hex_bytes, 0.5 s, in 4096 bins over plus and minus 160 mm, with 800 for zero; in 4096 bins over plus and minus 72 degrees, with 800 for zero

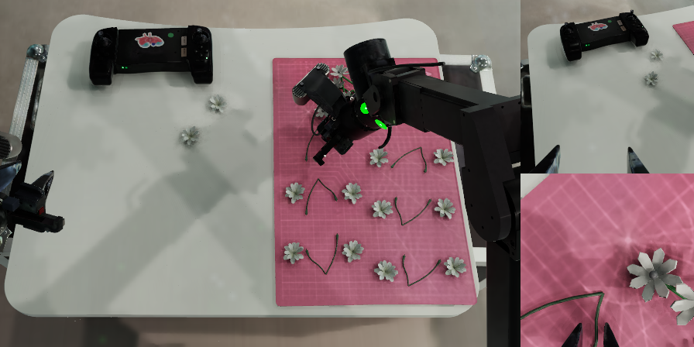R 128 829 457, -28 93 24, 65 0 76, 13. L -276 636 294, 25 54 81, 96 0 -29, 42. Camera 845, 1 91 42, 100 -1 0

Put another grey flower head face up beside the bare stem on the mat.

8BE78472C803800802D1F7FF7FF80080080080089C
